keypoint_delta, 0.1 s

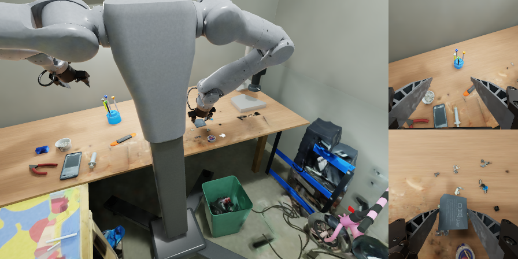R 22 650 932, -12 91 40, 95 -1 32, 58. L -512 414 860, -3 83 56, 100 -1 8, 83. Camera 707, -1 60 80, 100 1 0

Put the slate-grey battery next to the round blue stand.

R465500507533498509453500487
